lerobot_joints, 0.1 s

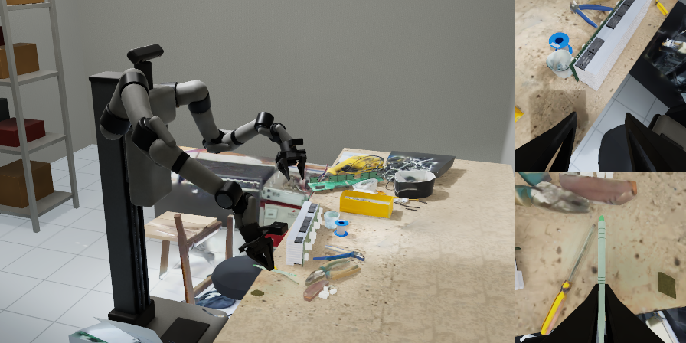R joints -59 41 -73 -59 99 23 16, 562 -340 44, 54 -9 -84, -16 -99 1, 6. L joints -3 31 -2 -135 -8 62 -64, 499 118 143, 42 -61 -67, -82 -57 1, 49. Camera 1003 -1653 833, -32 88 -34, 94 34 0
{"right_j1.pos": -58.9, "right_j2.pos": 41.2, "right_j3.pos": -73.3, "right_j4.pos": -58.6, "right_j5.pos": 99.2, "right_j6.pos": 23.2, "right_j7.pos": 16.1, "right_grip.pos": 7, "left_j1.pos": -3.0, "left_j2.pos": 31.1, "left_j3.pos": -2.4, "left_j4.pos": -135.0, "left_j5.pos": -8.3, "left_j6.pos": 62.0, "left_j7.pos": -64.4, "left_grip.pos": 54}

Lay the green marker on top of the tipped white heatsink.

{"right_j1.pos": -64.3, "right_j2.pos": 43.7, "right_j3.pos": -78.2, "right_j4.pos": -62.8, "right_j5.pos": 96.5, "right_j6.pos": 23.5, "right_j7.pos": 11.1, "right_grip.pos": 0, "left_j1.pos": -3.0, "left_j2.pos": 31.1, "left_j3.pos": -2.4, "left_j4.pos": -135.0, "left_j5.pos": -8.3, "left_j6.pos": 62.0, "left_j7.pos": -64.4, "left_grip.pos": 56}
